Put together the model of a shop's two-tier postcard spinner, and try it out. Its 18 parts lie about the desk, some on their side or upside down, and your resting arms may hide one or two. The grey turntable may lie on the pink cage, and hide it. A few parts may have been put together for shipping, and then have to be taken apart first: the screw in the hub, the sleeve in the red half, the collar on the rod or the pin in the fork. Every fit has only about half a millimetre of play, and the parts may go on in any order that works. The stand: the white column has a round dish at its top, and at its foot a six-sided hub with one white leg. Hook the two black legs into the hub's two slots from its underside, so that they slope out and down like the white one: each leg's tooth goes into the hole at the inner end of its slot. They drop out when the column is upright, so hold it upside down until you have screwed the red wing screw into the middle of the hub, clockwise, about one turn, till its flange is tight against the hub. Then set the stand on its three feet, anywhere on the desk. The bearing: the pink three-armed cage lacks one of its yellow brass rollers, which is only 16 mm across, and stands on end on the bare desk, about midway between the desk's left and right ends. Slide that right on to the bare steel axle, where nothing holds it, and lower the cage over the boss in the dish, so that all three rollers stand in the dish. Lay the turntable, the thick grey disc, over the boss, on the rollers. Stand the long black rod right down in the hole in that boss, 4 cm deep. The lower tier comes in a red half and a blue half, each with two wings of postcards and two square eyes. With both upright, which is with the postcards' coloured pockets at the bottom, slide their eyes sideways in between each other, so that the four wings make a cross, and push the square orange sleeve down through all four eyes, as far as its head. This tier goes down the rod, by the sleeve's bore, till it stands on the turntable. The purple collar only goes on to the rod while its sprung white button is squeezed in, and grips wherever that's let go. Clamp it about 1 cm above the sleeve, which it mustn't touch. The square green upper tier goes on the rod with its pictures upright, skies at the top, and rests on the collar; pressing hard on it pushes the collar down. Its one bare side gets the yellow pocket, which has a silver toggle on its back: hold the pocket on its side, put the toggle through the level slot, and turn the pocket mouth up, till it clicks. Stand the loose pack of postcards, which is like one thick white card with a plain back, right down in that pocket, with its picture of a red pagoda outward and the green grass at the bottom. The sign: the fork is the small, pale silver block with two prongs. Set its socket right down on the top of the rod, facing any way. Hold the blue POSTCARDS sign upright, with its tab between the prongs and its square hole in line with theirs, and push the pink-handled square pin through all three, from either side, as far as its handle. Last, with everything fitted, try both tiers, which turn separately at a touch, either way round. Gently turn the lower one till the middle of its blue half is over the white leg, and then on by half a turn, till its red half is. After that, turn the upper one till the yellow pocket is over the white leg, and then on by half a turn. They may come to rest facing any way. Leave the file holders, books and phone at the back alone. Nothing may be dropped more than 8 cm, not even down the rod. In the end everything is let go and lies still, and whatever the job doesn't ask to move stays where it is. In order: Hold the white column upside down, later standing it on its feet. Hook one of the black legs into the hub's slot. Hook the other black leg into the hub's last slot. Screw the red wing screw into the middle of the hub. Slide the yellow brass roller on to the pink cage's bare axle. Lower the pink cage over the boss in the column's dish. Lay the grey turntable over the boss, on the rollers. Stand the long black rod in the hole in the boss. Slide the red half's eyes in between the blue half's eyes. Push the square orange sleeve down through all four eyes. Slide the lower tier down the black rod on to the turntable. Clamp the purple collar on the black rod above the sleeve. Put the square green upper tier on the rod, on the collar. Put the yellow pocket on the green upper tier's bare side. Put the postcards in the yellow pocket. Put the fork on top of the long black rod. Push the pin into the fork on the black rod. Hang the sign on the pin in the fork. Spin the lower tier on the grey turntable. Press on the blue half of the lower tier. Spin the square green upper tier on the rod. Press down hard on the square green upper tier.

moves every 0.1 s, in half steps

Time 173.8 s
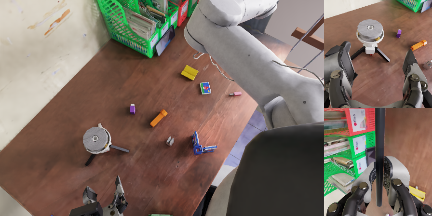C569 R559677426462573556556567451011e533596339 L460665256474525593595489530073e473606130

R505488492486574584490e568410531
R490500480478574586490e577414526
R466508467470570593490e586420522
R438512456465564596490e593432518
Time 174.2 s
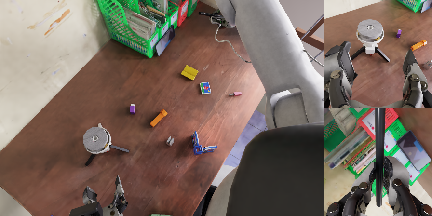C569 R556678421454557567479567429011e548581344 L460665256474525593595489530073e473606130

R410510445457558599490e598444515
R382498438453548599490e600456509
R357478435451540600490e600468506
R340454431450530601490e597482506
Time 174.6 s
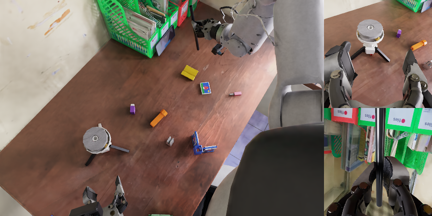C569 R532676409441543568427507432011e567573346 L460665256474525593595489530073e473606130

R331426428450520599490e591494503
R334402428452514593490e585502501
R340378427453506592490e578512501
R356358426457500587490e568518500
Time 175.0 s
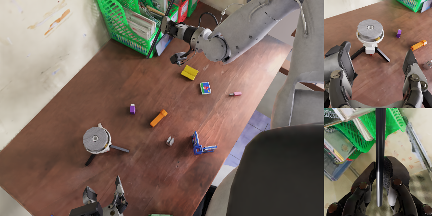C569 R499656394425521562440440448011e583573347 L460665256474525593595489530073e473606130

R378350432462496580490e558522499
R399348435467492572490e549524500
R422356442473490563490e540524501
R444372450479490553490e531522500
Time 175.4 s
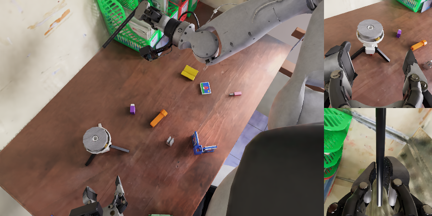C569 R481628382417496556479410463011e592577347 L460665256474525593595489530073e473606130

R460394459483490541490e523518500
R476420468488492531490e519514500
R487450482493496519490e510510501
R496482493497498507490e504504500
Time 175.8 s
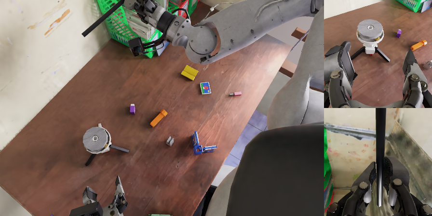C569 R476614377417485554497405469011e595580347 L460665256474525593595489530073e473606130

R499494498
hold
hold
hold
R499508498496498500490e501506502
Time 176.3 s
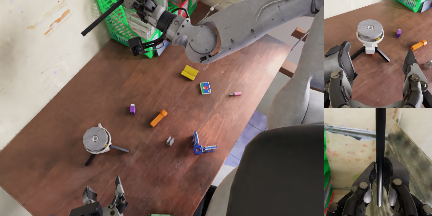C569 R476613376417485553498405469011e595581347 L460665256474525593595489530073e473606130

R495526496489498502490e501520506
R491550494479496501490e503540512
R488578488468492501490e507560515
R485596479458490505490e507580515
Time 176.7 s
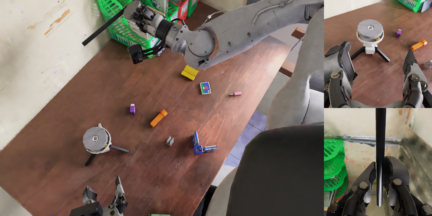C569 R474625374414493551500401486011e596589349 L460665256474525593595489530073e473606130

R478606464451488509490e503596512
R471614445445484513490e500612507
R467620427438482514490e497622499
R459612406434480519490e491632489
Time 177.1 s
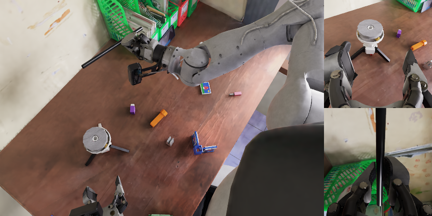C569 R468646361408503540508404526011e596611350 L460665256474525593595489530073e473606130

R451596387435480524490e485638476
R453586374431480526490e480638463
R450568362431480529490e473634453
R450540357433482532490e468628440
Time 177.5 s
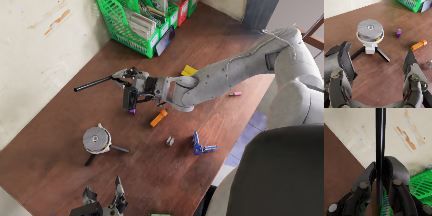C569 R458660335403500525518429568011e592636343 L460665256474525593595489530073e473606130

R451522356436484533490e464620430
R457502362438486533490e462608423
R463488370443488533490e460594419
R468478383448492530490e460578419
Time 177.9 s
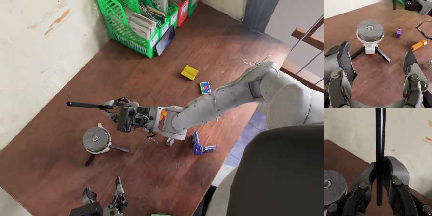C569 R450659309403485518522467592011e585656328 L460665256474525593595489530073e473606130

R473472399453494527490e462564423
R478468415461496524490e466550429
R484472435469498519490e471538441
R489480451475498513490e477526455
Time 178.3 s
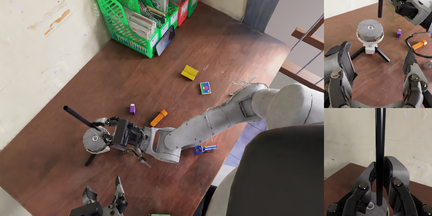C569 R447653293405475520522495597011e578666316 L460665256474525593595489530073e473606130

R494488471485498507490e488514472
R497496488495500503490e494506487
hold
hold
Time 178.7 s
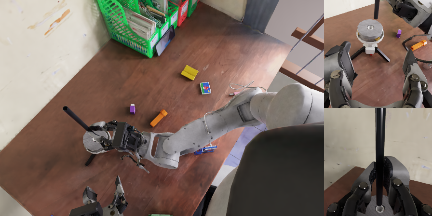C569 R446652291406474521522500598011e577667313 L460665256474525593595489530073e473606130

hold
hold
R500506500
R500512500
R500516500
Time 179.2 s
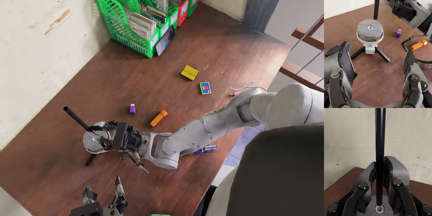C569 R446653291406473521522500597011e577668313 L460665256474525593595489530073e473606130

R500516500
R500516500e510508482
R500514500e511508479
R501514502
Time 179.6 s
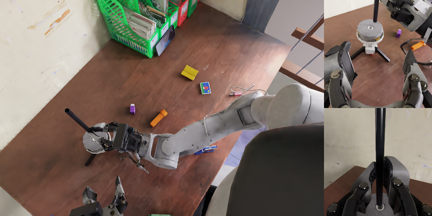C569 R446655291406473521522500598011e578669310 L460665256474525593595489530073e473606130

R501514502
R501512502
R501512502
R500512500
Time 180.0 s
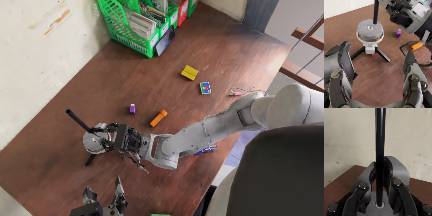C569 R446657291406473521522500598011e578669310 L460665256474525593595489530073e473606130

R500512500
R501512502
R503512501
R501514502e508506486
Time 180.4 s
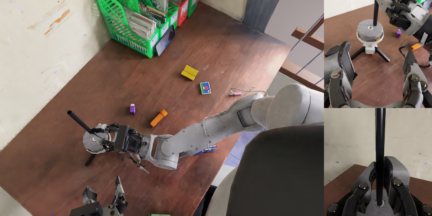C569 R446659291406473521522500598011e578669309 L460665256474525593595489530073e473606130

R500510500e508506486
R501508502
R501504502
R501504502
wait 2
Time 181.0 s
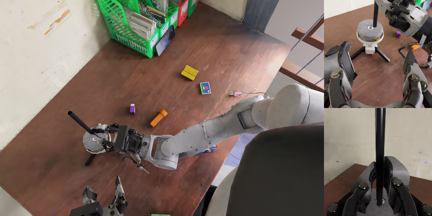C569 R446660291406473521522500598011e579670307 L460665256474525593595489530073e473606130

hold
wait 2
R497502499
R494502501
R491500501
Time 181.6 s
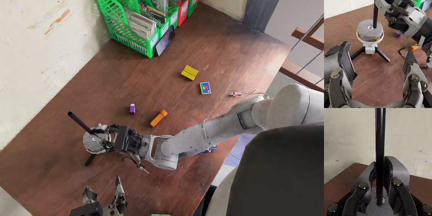C569 R446661291406474521522500598011e579670307 L460665256474525593595489530073e473606130

R490498504
R490498504
R490500504
R489498502
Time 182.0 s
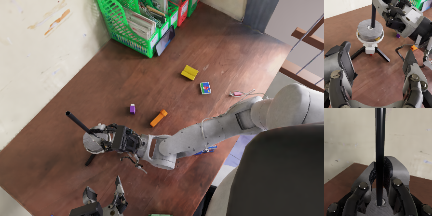C569 R444661291406474521522500598011e578670307 L460665256474525593595489530073e473606130

R489498502499500498490
R489498502
R491498501
R491500501
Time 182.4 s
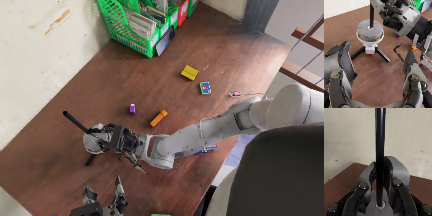C569 R443662292406475521522500598011e576670306 L460665256474525593595489530073e473606130

R489500502
R494502501
R497504502
R498506501
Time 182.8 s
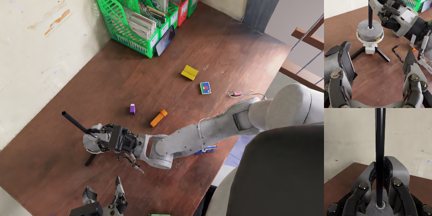C569 R442663292406475521522500598011e576670306 L460665256474525593595489530073e473606130

R498506501
R498506501
R498506501
R500508500
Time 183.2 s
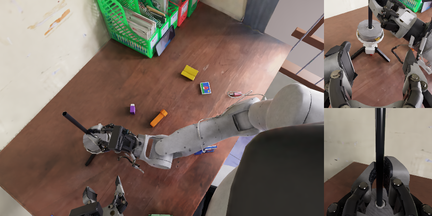C569 R441664292406474521522500598011e575671306 L460665256474525593595489530073e473606130

R500508500
R500508500
R499510498
R499512498
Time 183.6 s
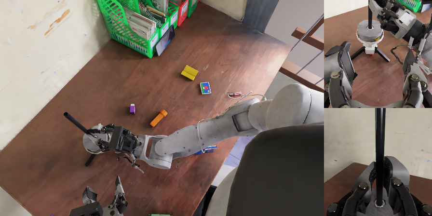C569 R441665292406474521522500597011e575671305 L460665256474525593595489530073e473606130

R500514500
R500500500
R500500500
hold
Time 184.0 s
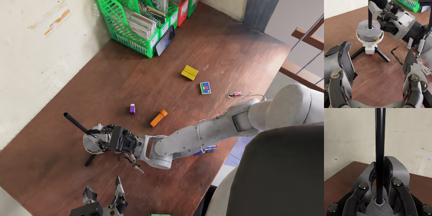C569 R441666292406475521522500598011e575671305 L460665256474525593595489530073e473606130

hold
hold
hold
R500504500
R500508500
